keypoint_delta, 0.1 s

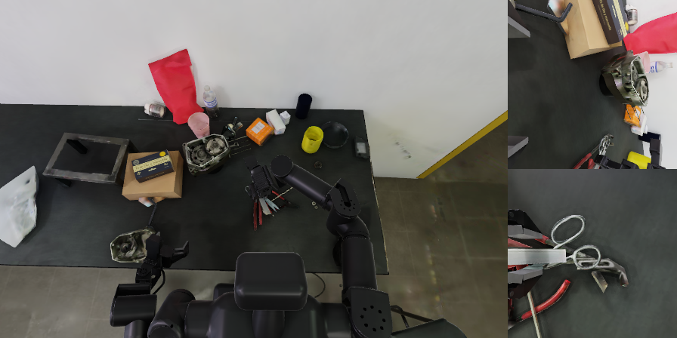R 22 1168 389, 1 100 0, 93 -1 36, 39. L -299 1082 207, 23 58 78, 96 2 -29, 107. Camera 1219, 0 91 41, 100 0 0

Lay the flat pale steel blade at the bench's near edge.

R500503500538500515465501487
